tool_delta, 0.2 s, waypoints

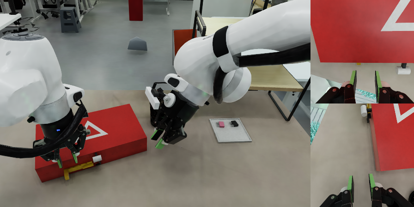R 22 498 452, -51 83 -21, -38 0 92, 35. L -225 493 370, 1 100 -3, 92 0 39, 34. Camera 582, 2 61 79, 100 -3 0

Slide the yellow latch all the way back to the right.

R500500500500500500499 L502485518500496500490
